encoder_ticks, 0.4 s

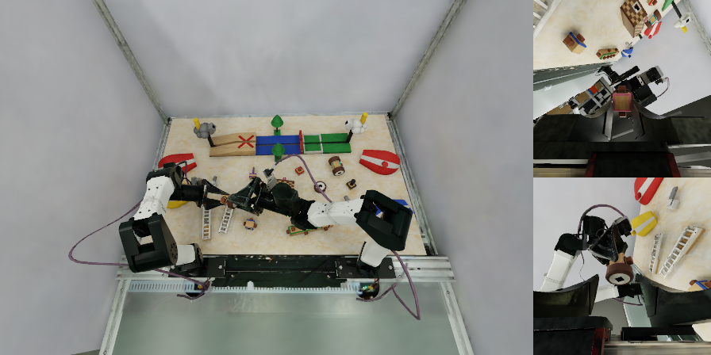R joints 63 95 46 39 -4 79, 187 149 197, 39 90 -17, 7 -22 -97, 79. L joints 12 77 51 -70 61 -38, 201 190 189, 15 -86 -48, 75 -22 62, 31. Camera -156 12 972, 49 4 -87, 1 -100 -4
2760,3133,2570,2496,2004,2946,79,2187,2928,2633,1257,2743,1610,31

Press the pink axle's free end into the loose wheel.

2753,3147,2582,2499,1993,2944,78,2187,2930,2638,1243,2743,1612,0
